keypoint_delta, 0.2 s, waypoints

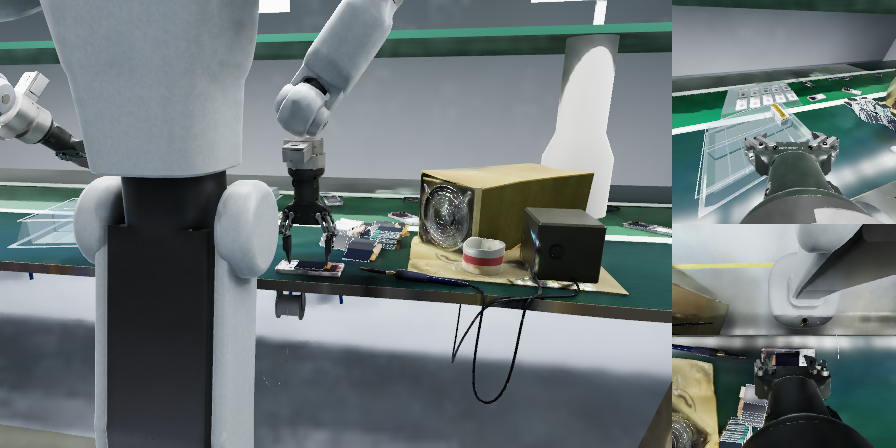R -55 300 860, 0 100 1, -98 0 19, 73. L -508 139 1033, 36 55 75, 90 -1 -43, 102. Camera 323, 0 25 97, 100 0 0

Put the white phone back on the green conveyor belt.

R502488503505499485491499505
